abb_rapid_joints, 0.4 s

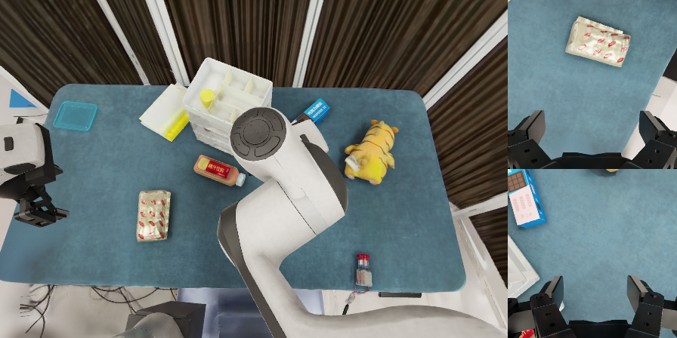R joints 9 -18 22 -144 -12 132 52, 414 -54 256, 22 -19 -96, -85 -52 -9, 59. L joints 16 -42 9 -150 5 110 40, 306 394 335, 4 0 -100, -90 -43 -3, 85. Camera 186 -4 850, 37 4 -93, 8 -100 -1
T_ROB_R: MoveAbsJ [8.8,-17.8,21.7,-143.9,-12.4,132.2,52.2], vmax, fine, tool0;
T_ROB_R: g_MoveTo 58.6;
T_ROB_L: MoveAbsJ [15.7,-42.1,8.7,-149.7,5.0,109.9,40.4], vmax, fine, tool0;
T_ROB_L: g_MoveTo 85.0;

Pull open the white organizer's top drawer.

T_ROB_R: MoveAbsJ [8.7,-6.1,27.5,-135.3,-23.9,133.4,58.3], vmax, fine, tool0;
T_ROB_R: g_MoveTo 53.8;
T_ROB_L: MoveAbsJ [15.7,-43.0,8.5,-149.8,6.3,108.3,39.3], vmax, fine, tool0;
